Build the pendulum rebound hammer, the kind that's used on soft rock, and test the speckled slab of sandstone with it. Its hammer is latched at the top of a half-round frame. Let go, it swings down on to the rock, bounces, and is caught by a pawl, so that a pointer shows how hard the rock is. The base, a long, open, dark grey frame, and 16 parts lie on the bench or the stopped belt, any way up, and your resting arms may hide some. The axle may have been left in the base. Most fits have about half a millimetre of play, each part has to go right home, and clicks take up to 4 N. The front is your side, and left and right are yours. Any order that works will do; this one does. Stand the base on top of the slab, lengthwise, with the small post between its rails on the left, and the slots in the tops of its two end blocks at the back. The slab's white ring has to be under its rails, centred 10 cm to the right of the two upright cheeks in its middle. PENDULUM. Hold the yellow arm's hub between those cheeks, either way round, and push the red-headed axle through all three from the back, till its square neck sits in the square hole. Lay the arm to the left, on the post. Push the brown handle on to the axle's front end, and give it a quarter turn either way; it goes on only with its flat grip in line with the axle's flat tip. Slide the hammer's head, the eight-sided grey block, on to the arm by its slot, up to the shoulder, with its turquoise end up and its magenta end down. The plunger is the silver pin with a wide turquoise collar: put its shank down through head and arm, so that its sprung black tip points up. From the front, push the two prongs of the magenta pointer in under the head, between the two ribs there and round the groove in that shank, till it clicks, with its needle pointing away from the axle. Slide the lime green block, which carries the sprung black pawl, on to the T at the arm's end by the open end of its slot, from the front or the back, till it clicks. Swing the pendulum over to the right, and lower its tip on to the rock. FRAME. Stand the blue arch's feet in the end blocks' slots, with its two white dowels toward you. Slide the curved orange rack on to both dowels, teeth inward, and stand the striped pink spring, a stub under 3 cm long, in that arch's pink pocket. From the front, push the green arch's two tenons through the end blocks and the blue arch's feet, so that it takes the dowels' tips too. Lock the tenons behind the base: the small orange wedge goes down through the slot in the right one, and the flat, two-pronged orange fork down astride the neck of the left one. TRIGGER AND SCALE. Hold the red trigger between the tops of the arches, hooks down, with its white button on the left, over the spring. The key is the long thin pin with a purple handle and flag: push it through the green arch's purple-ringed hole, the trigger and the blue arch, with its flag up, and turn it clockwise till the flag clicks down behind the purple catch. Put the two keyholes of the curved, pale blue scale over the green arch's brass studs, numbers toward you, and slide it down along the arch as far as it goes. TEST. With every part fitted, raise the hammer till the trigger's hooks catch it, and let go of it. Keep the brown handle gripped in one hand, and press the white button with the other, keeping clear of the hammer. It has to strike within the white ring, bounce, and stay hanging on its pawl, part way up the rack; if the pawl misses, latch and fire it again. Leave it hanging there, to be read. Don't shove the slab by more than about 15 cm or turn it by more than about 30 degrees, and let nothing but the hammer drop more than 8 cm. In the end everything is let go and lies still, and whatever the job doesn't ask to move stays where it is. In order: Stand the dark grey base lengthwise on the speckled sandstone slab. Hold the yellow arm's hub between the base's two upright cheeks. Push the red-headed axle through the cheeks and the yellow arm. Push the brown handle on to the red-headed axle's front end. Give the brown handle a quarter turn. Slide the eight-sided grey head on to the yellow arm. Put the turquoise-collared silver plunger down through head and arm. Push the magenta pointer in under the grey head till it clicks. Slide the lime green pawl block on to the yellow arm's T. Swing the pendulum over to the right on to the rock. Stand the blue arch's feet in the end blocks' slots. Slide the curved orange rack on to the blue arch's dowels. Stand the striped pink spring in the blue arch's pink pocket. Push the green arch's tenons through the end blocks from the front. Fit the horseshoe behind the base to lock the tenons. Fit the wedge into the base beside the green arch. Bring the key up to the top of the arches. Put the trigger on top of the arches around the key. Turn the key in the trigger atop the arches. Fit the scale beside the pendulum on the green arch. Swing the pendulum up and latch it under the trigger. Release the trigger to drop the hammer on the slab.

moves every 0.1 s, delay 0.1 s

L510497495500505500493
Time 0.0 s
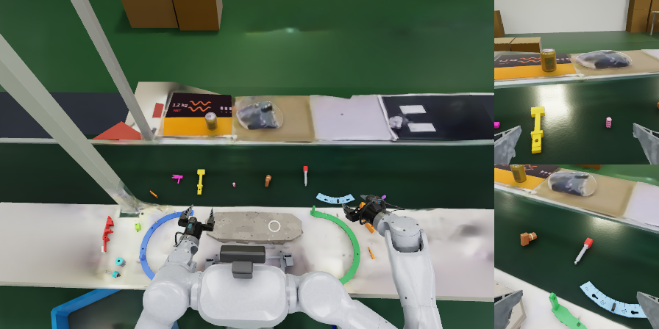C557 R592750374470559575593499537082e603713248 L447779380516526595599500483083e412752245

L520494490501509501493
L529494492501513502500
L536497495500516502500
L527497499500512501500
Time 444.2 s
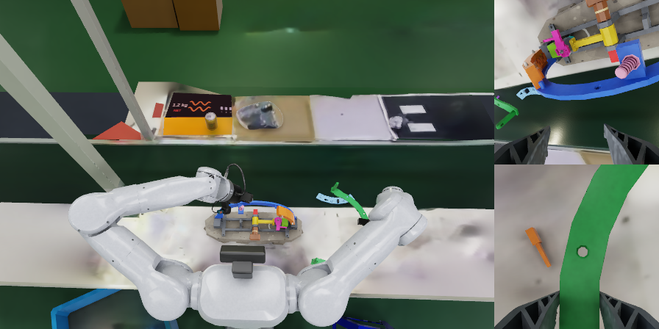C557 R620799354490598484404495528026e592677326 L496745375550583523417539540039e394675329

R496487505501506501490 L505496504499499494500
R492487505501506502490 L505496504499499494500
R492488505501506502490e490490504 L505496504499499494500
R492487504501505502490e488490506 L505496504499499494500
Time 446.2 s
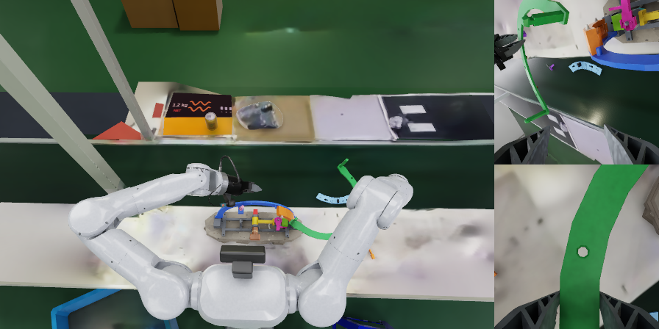C557 R601780363474596495422482560026e575663332 L505738381577561518437571532039e389685329

R491489504500505502490 L504496503498499495500e498510502
R491489504501505502490 L504496503498500494500e498510502
R491489504500505502490 L504497503498500494500
R490489504500505502490e486496505 L504498504498500495500
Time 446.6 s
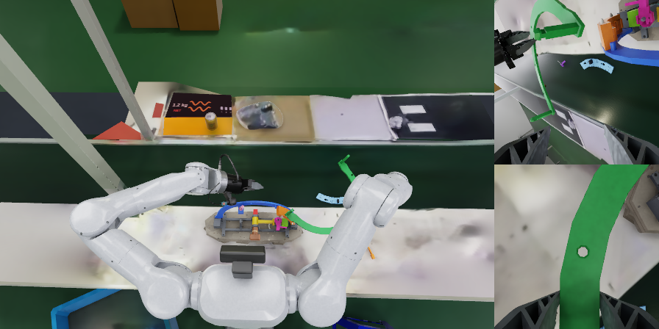C557 R597776365470595497427479565026e571661332 L507737382582555517443576530039e389687330

R491490504500505502490e485496505 L504497504498499495500
R491491502499505502490 L504497504499500495500
R491491503500505502490 L504497503499500495500
R490490503500505502490 L503498503498500496500
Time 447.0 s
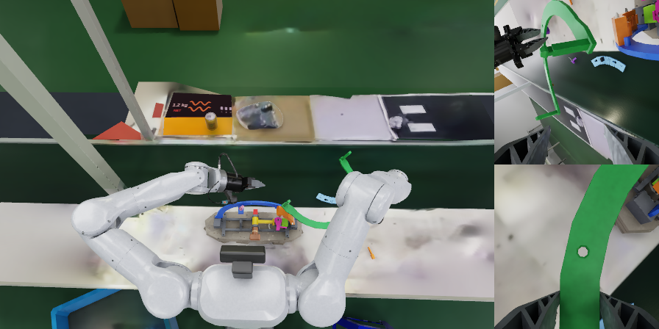C557 R592772367467594500433476570026e567659333 L508735383586549516448581528039e389689330

R491489504500505502490 L503497502498500496500
R491489504500505502490 L503498502499500497500
R489488504499505503490 L503498502499500497500
R486487507500506505490e544492457 L503498502499500497500
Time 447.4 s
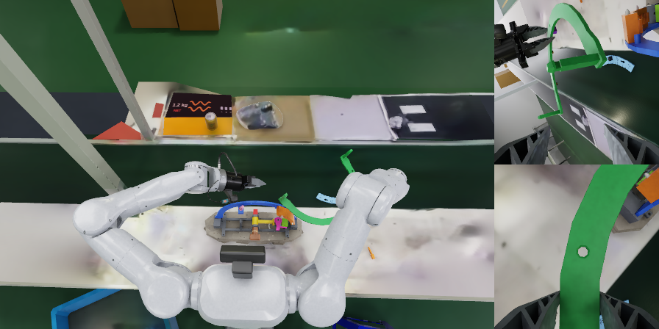C557 R590769368467594500437478574026e569656328 L509734384588545515452584527039e389690331

R484485510502506506490e527496471 L503498502499500497500
R485486510503505505490 L503498502499500497500
R488489505501505504490 L502499502
R490490503499505503490e502496492
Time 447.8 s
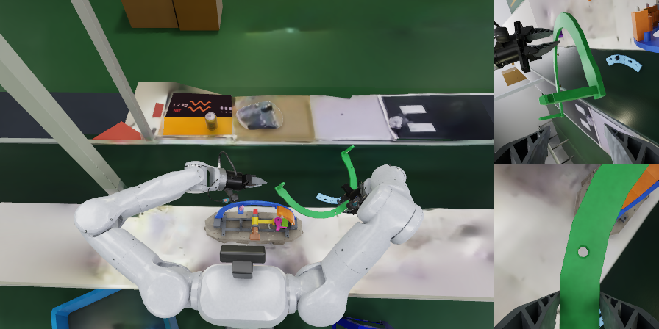C557 R584765371461592504445473579026e577654320 L510734385589543514455585526039e389690331

R489489505500505503490
R489490506501505503490
R490490504500504502490e502496492
R490490503499504503490e506497489
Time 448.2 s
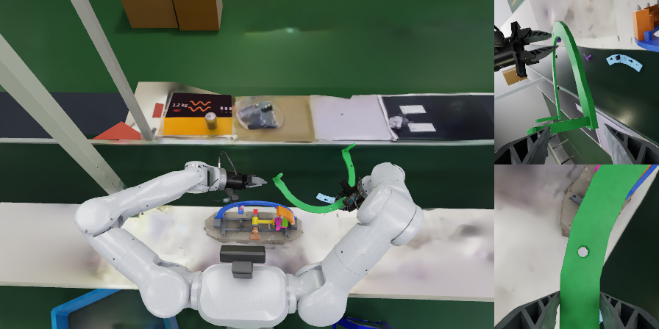C557 R580761372459591506451473583026e576652318 L510734385589543514455586526039e389691332

R487488506501505504490
R489490505500505503490
R490490504499505503490e505498490
R490491503499505503490e511500486
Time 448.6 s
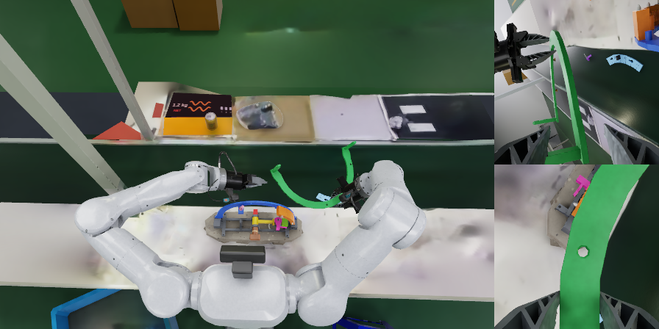C557 R576757374456589508458472586026e576651316 L510734385589542514455586526039e389691332

R487489506501505504490
R487490505500504504490
R488490504500504503490e510501487
R489491504500504502490e516503483
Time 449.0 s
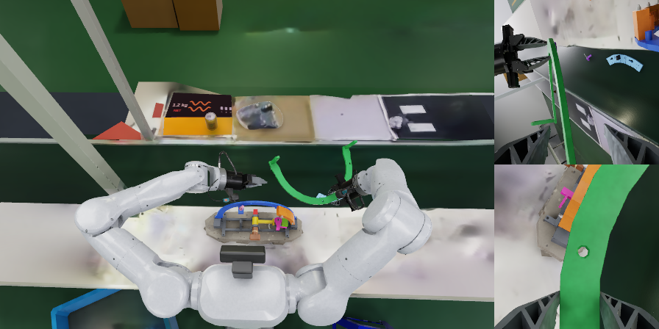C557 R571754376453588510465471589026e578651313 L510734385589542514455586526039e389691332

R485491506501505505490
R485493505500505505490
R486495503499504504490e512504490
R486495503499504503490e514506488
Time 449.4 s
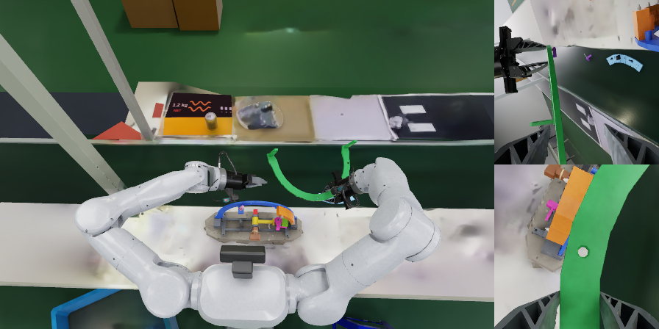C557 R566752378450586513473471592026e582652309 L510734385589542515455586526039e389691332

R483493504500505505490
R484494503500505504490
R488496503500504503490
R487496503500503503490e504502496
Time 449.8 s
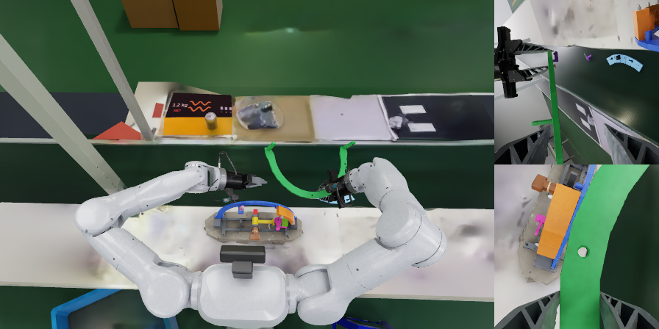C557 R560750379446583516481470593026e584653307 L510734385589542515455586526039e389691332

R486497503499504503490e504502496
R483497502499504505490
R484498502499504504490
R485498502499504504490
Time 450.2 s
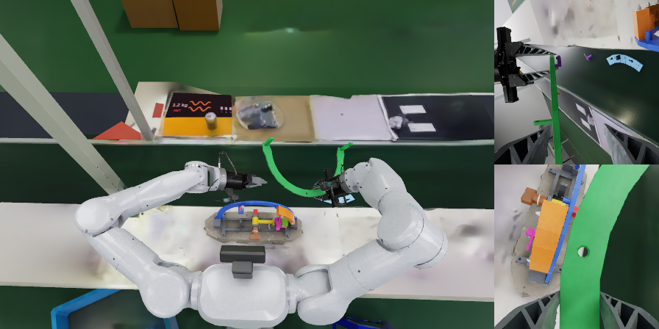C557 R555749380444581518488471595026e585653306 L510734385589542515455586526039e389691332

R485498502499504504490
R485499502499504503490
R485499502499504503490
R484499502499504504490
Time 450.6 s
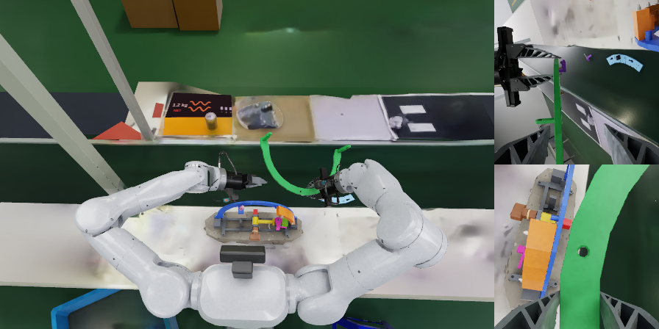C557 R549748381441578520495471596026e584652306 L510734385589542515455586526039e389691332

R485499502499504504490
R486499501499503503490
R487499501499503503490
R488499501499503503490
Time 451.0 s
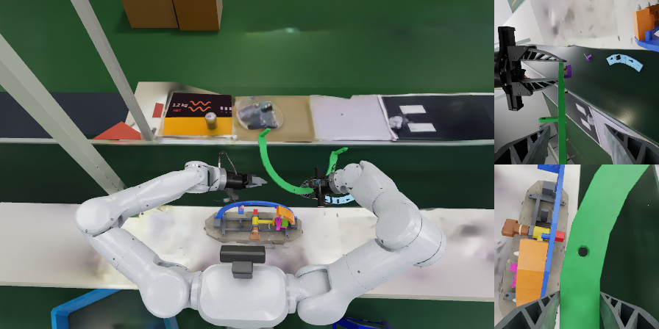C557 R543748382438576522501473596026e584652307 L510734385589542515455586526039e389691332

R490500501499503502490
R491499501499502502490
R492499501499502502490e504503499
R494500501e504503499
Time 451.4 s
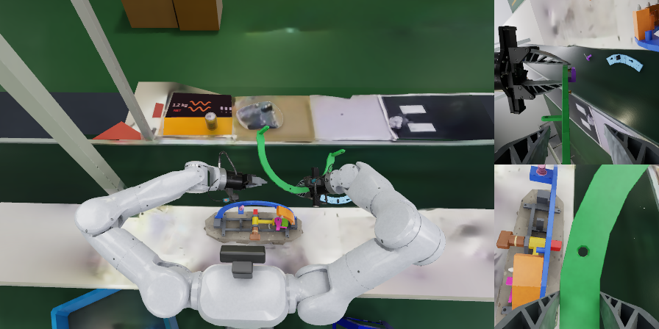C557 R540748383438575523505474596026e584652307 L510734385589542515455586526039e389691332

R493499500500501502490
R494499500500501502490
R494499501499502502490
R494499501
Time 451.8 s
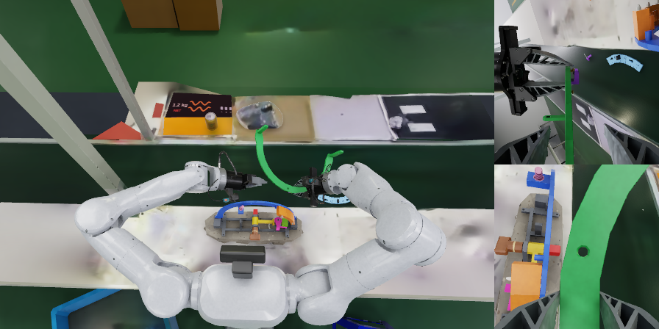C557 R538748383437573524508475597026e584653307 L510734385589542515455586526039e389691332

R494499500500501502490
R494499500500501502490
R494500501499502502490
R494500501
